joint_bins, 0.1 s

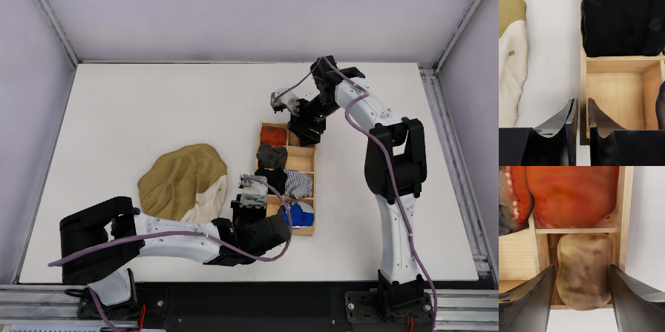R joints 16 130 110 -58 -28 -66, 444 -124 52, 5 50 -87, 100 -9 1, 49. L joints -73 94 46 -6 -56 -49, 218 13 62, 89 -8 -45, -9 -100 1, 6. Camera -171 13 947, 50 1 -87, 2 -100 0

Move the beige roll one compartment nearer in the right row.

128 129 129 128 128 128 143 128 128 128 128 128 128 0
